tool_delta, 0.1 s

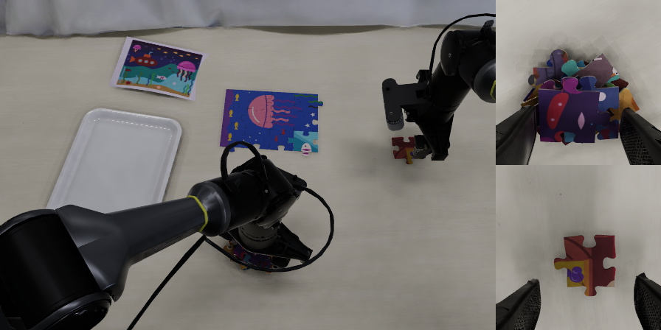R 298 697 429, 0 100 2, 2 -2 100, 65. L 14 709 231, -2 100 2, 88 3 -47, 64. Camera 754, 0 88 47, 100 0 0

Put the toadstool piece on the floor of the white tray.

R500500500500500500499 L497498506500499501499
